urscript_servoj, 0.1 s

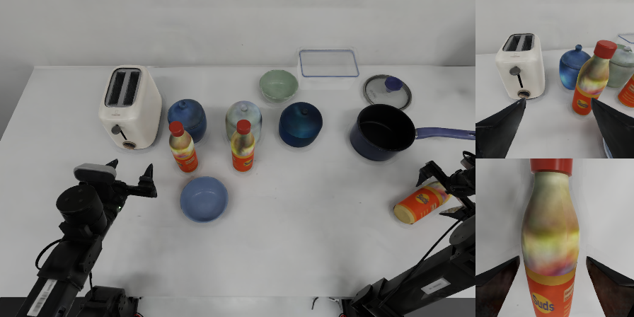R joints -42 112 90 -68 -5 19, 279 -540 40, 0 8 -100, -88 -48 -4, 87. L joints -5 45 30 -5 2 1, 314 261 181, 92 -13 -38, -14 -99 0, 87. Camera 49 1 758, 44 1 -90, 0 -100 -1
servoj([-0.7371, 1.9587, 1.5765, -1.1912, -0.0832, 0.3255]) # right
rq_move(2) # right
servoj([-0.0831, 0.7828, 0.5156, -0.0824, 0.0365, 0.0142]) # left
rq_move(2) # left

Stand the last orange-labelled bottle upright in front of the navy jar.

servoj([-0.7343, 1.9751, 1.5443, -1.1327, -0.0840, 0.3287]) # right
rq_move(116) # right
rq_move(0) # left
